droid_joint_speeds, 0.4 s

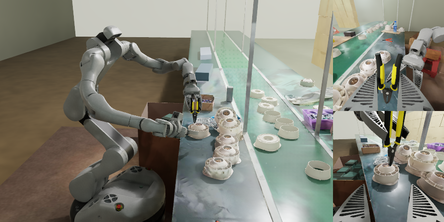R joints -22 -52 -44 -80 37 2 60, 523 -58 90, 16 90 -40, 98 -18 -1, 114. L joints 22 56 29 -119 -49 43 -30, 548 -1 215, 38 -78 -50, -90 -43 -1, 56. Camera 970 -1673 824, -32 88 -34, 94 34 0

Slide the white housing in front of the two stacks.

[-0.28, -0.26, 0.14, -0.05, 0.19, 0.22, -0.02, 0.04, -0.07, -0.33, 0.13, -0.12, -0.05, 0.43, 0.51, 0.59]
